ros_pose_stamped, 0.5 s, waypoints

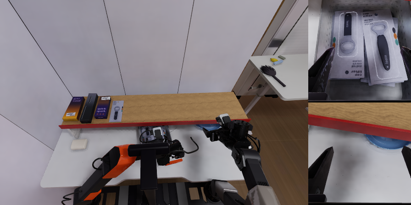R 245 -321 205, 81 12 -57, 15 -99 1, 92. L 252 -33 103, 80 11 -59, 13 -99 -1, 92. Camera -106 -14 840, 64 -2 -77, -5 -100 -1
right_pose: {position: {x: 0.2450, y: -0.3206, z: 0.2051}, orientation: {x: -0.883, y: -0.069, z: -0.463, w: 0.033}}
right_gripper: {position: 0.0921}
left_pose: {position: {x: 0.2522, y: -0.0329, z: 0.1031}, orientation: {x: -0.890, y: -0.059, z: -0.451, w: 0.033}}
left_gripper: {position: 0.0917}

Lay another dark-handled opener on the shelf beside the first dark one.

right_gripper: {position: 0.0930}
left_pose: {position: {x: 0.2662, y: -0.0559, z: 0.0796}, orientation: {x: -0.908, y: -0.049, z: -0.415, w: 0.017}}
left_gripper: {position: 0.0364}
